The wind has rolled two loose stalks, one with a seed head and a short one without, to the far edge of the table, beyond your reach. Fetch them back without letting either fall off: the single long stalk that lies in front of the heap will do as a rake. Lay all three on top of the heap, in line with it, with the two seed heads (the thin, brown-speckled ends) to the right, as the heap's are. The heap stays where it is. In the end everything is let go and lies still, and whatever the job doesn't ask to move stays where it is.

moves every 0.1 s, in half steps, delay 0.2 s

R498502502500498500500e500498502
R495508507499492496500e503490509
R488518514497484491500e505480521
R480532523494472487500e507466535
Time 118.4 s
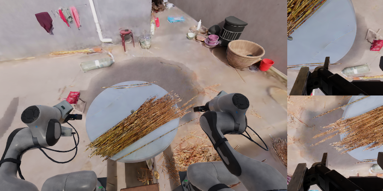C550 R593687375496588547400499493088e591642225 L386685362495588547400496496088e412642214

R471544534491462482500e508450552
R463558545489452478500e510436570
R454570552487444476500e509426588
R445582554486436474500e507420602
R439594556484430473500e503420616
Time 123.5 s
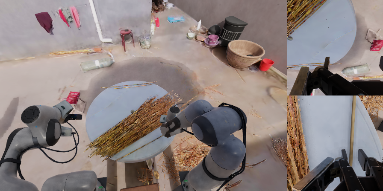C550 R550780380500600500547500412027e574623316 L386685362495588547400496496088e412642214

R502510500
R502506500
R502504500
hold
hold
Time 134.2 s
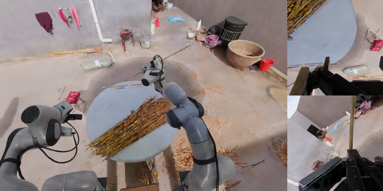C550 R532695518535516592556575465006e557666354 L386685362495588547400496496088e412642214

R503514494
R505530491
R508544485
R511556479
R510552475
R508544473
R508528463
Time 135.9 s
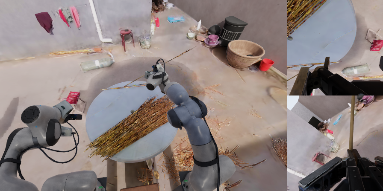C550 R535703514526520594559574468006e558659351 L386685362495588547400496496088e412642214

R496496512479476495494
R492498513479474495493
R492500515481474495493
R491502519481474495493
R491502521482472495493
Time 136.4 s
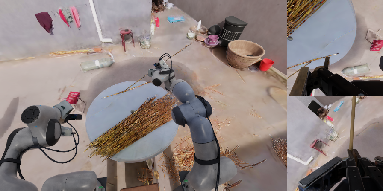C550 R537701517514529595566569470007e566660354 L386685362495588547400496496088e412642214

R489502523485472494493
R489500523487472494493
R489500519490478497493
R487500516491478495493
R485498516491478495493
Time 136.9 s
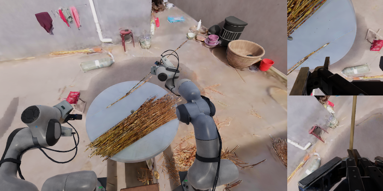C550 R538700520504537593571564472007e572663357 L386685362495588547400496496088e412642214

R484498514491480495493
R485498516491478495493
R487498516491480495493
R490498513495484495493
R491498509497488495493
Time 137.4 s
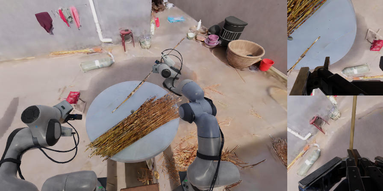C550 R537700523496541591575561476007e577667360 L386685362495588547400496496088e412642214

R491500505498492498493
R490498500498492498493
R490498500498494498493
R490498500498494498493
R490498500499494496493
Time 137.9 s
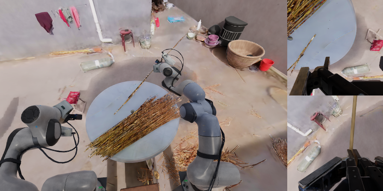C550 R537700524493543590576560477007e579670361 L386685362495588547400496496088e412642214

R492498499499494496493
R496498499
hold
hold
hold
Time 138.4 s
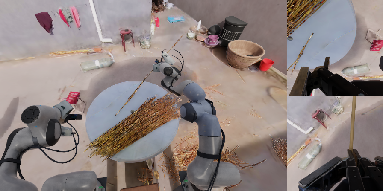C550 R536699524491543590577560479006e579671361 L386685362495588547400496496088e412642214

hold
R492496515498500502493 L509508518498504500500
R483490530495500505493 L521518534498506500500
R482488526492500511493 L536528558496510501500
R485486516491502519493 L549538576494514501500
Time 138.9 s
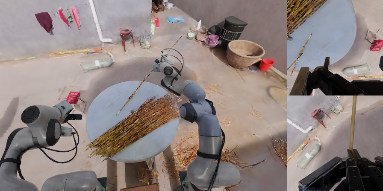C550 R535699525491544589578559479006e579672362 L386685362495588547400496496088e411641215

R493486505492504525494 L556544587490516500500
R498482502495504521494 L544534569492512499500
R494492475489506517494 L544528573490510497494
R485504451484506514494 L545526578492510497494
R477516426476508515494 L552526585492512497495
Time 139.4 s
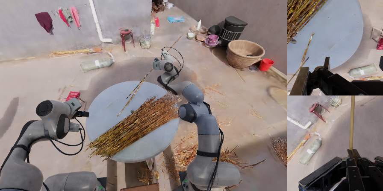C550 R534699527487549586573563474006e578676363 L393693373497589545400494504088e408632225

R481510426478508513494 L544522571494512497500
R485512413474510510494 L545526576492512497500
R490516403472512510494 L547528580492512499500
R490526391470512510494 L552532587492514499500
R494520406474512508494 L545526576494514499500
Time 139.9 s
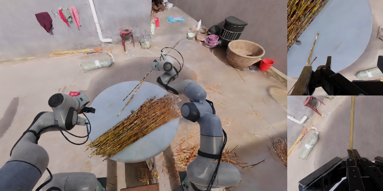C550 R530704519486558580570563466006e580668360 L400698384499591542401494510082e405624239

R499522401474512508494 L547528580492514499495
R499524397473514508494 L546530582492514497495
R498528391470516510494 L551532589492516497495
R502520405476514509494 L543526575494514497500
R502520403477516507494 L545530578494514499500
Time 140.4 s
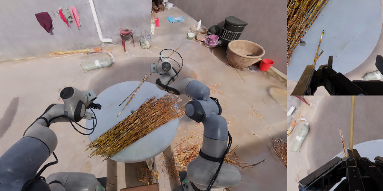C550 R526710505486569571568559456006e582657355 L407704396502593538402495518078e404618255

R505524402477516507494 L546530582494514499500
R502530393473518506494 L551532589494516499500
R506520408479516505494 L545526576494512497500
R508520406479516505494 L545530580494512499494
R508522404477518503494 L548532582494514499494
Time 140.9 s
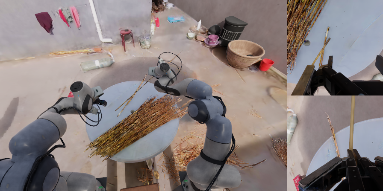C550 R522717492486579560565553446006e583649350 L415710408504594534403495526078e405616272

R508530396475518502494 L553534589494516499495
R509520412479518503494 L545528576494514497500
R509520410482518501494 L545530578494512497500
R512524409480518501494 L547532580494514497500
R511530401478518501494 L552534585492516499500
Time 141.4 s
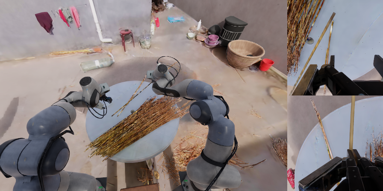C550 R519723480486586550564546438006e583645346 L422716419506595530406495532072e407618288

R513520417482518501494 L544528571492512499500
R513522415482518499494 L546532574492512499494
R513524411480520497494 L547534578492514499494
R511532402478520497494 L552536583492516499494
R514520419484518498494 L544530567492512497500
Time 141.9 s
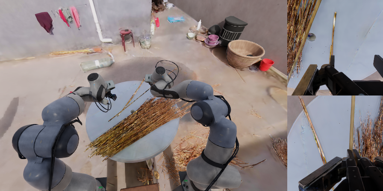C550 R516730468487591540563538433006e582642344 L428721430507596527408496538069e409621301

R514522419484518496494 L546534572492512497500
R513526415482520495494 L546538574492512497500
R510534406481520493494 L549542578492514499500
R513522425485518494494 L541534563494510497500
R512524423485518494494 L541540565494510497495
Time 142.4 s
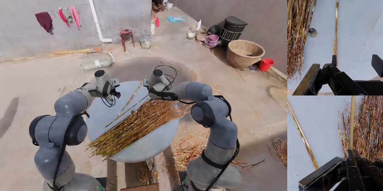C550 R512739454489596527563527427006e582640342 L435728442509597523411497546066e412628315

R512526421485518494494 L541544565494510497495
R509532410483520491494 L544548569494510499495
R515522429487520492494 L536536558494508499500
R513522427487520492494 L538544558496508499500
R514524423485520492494 L536550558496508499500
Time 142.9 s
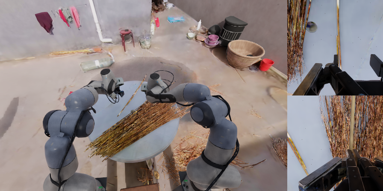C550 R509747442492598515563517424006e580640342 L442736452510598520413499549061e415637327

R511532413483518489494 L537556562496508499500
R514522431487518490494 L529544549496506499500
R512528433487518490494 L529552551498506500495
R512536435487520490494 L529560551498504500495
R512542435487520492494 L529562551500504500495
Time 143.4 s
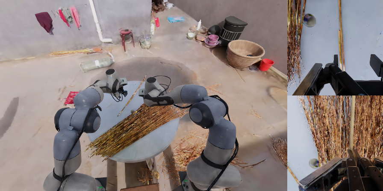C550 R506754430495600505563507423006e578640342 L447745460511598518414500552061e417647336

R513548451491518493494 L529566551
R517548470495518493494 L525562548
R520544487499518494494 L523554546
R521540497501518496494 L520544541
R520534503503518496494 L517534537
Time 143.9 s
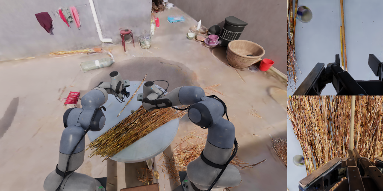C550 R505761421497600497562500422006e577641343 L451757466511598517415501553056e419657343

R519522505505516497494 L512520528
R519518507507516495494 L511514524500500502494
R517514507507516495494 L509512520500500502494
R519514507507516495494 L509514520500500502494
R519516507507516495494 L508516517
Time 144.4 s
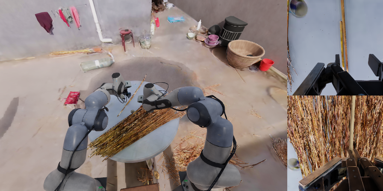C550 R505765420497600496562499421006e577643344 L453762469512598518415501553050e420664346

R519518509507516495494 L508518517
R519518509507516495494 L508518517
R519514509507516495494 L506512515
R519510509509516495494 L504508513
R521506509509516493494 L502502510
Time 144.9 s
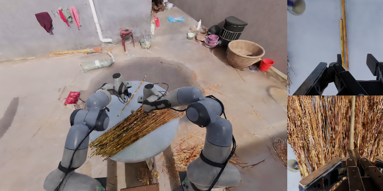C550 R505767420497600495562498421006e576644345 L454765471512598518415501553050e421667347

R521506509509516493494 L503500509
R521506509507514493494 L501500506
R521504507507512493494 L501500504
R518500503505510495494
R512496500505510497494
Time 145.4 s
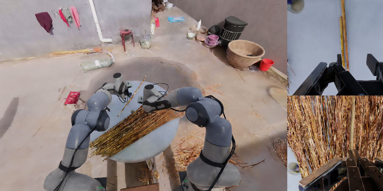C550 R506769421498600497559499420006e576644345 L454765472511598517415500553050e421669348

R509492497502506498494
R507490497
R507490497
R504492499
R502496498
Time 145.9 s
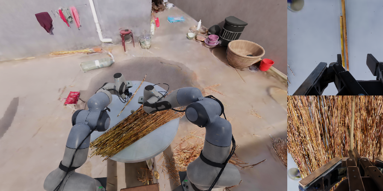C550 R507769421499600499556500417006e576643345 L455766472511598518415500553050e422670348

hold
hold
hold
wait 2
R498502500498500500514 L506516501500498500488
R498502500498500500512 L512534504500494500488
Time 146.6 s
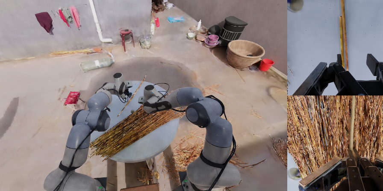C550 R508768421499600500556500417006e576643344 L454766473511598518415500553050e422670349

R498502500498500500518 L521562507500490500488
R498502500498500500510 L528584514500486500500
R498502500500500500505 L525570520502488498500
R498482500 L519560523504492499500
R498464502 L509546524506496499500
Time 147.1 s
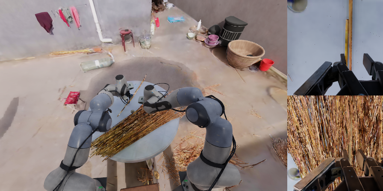C550 R508768421499600499556500417024e576642344 L457774471509598516412501548038e424674349

R504434503 L501530520506498499500
R508408501498502502500 L499520518
R510400500 L500512514
R530402501497504504524 L502508514
R548412503497504504524 L502508512
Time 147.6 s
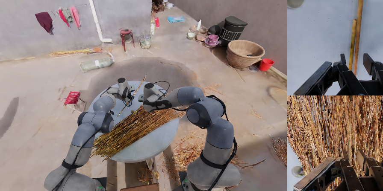C550 R509760422500600500555500416024e577639341 L458781472509598517411500546038e425680351

R560424503497506504524 L500510512
R572436503497506504534 L500512512
R581446502497508504523 L500512512
R583452500497508504522 L500512512
R583454498497508504532 L502508512504500499487
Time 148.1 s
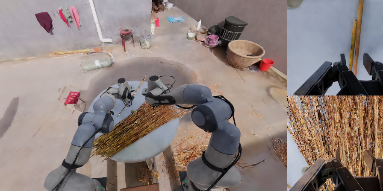C550 R520746426501600500549500413055e580633334 L458782472509598517411500546038e425681351

R585454501497508504520 L502506514504500499487
R583454500499508504517 L502506514504500499488
R585454501500508502506 L500506512504500499488
R587454503500508502500 L500506510502500498488
R585454503500508502500 L501504506502500498488
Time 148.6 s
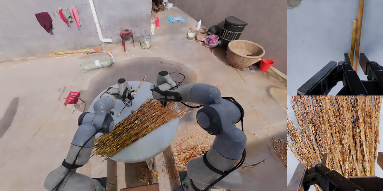C550 R534739429501600500543500410087e583629329 L458782473509598517411500546025e425682351

R585452503499508504500 L499502504500500498485
R585452503499508504500 L500502502500500500486
R582454504499508504500 L498502500500500500486
R582452506499510504500
R582452508499510504500
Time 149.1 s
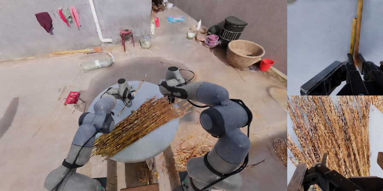C550 R551732431501600500536500407087e586626324 L459782474509598518411500546014e425683351

R579452510499508504500
R579450512499508504500 L498486498
R579450514499508506500 L500468498
R567454514499506506500 L500460498
R551462512499504506500 L505432491
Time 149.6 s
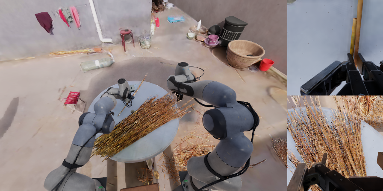C550 R569724434503600500527499404087e588624320 L459782474509598519411500546013e425683351

R535470509499502506500 L511410479
R523476508501500506500 L514396472
R512482504501498508500 L516396460
R504486501499498508500 L515406452492500501490
R498488500499498506500 L514422449492500501490
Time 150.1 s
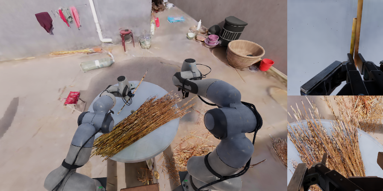C550 R578720436503600500523499403087e589624320 L460771477510597521411499546013e425678350

R496488499499496506500 L510438449492500501490
R496490501499496506500 L509450453494500501490
R496490501499496506500 L507460456494500501490
R498490502 L506464458494498501490
R500494500 L506464460494498501490
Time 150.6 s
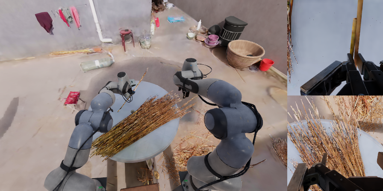C550 R578719435502600500524499403087e590624319 L462761474510597521411499547013e425671348

L506464460494500501490
L504462460494500501490
L504462460494500501490
L504466460494500501490
L504472462494500501490
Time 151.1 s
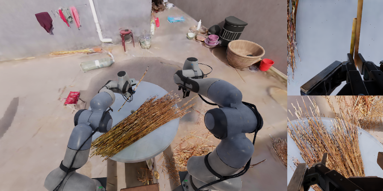C550 R578718436500600500525500403087e590624319 L463759473510597521411499546013e426668347

L501478464494500501490
L501482464493500503490
L501482466494500501490
L501482466494500501490
L501482468494500501490
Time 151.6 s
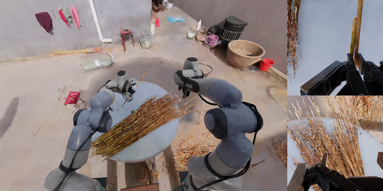C550 R578718436500600499525499403087e590624319 L463757472510597521411499546013e426666346

L498488473
L497498479
L498506490
L498512498
L499510504
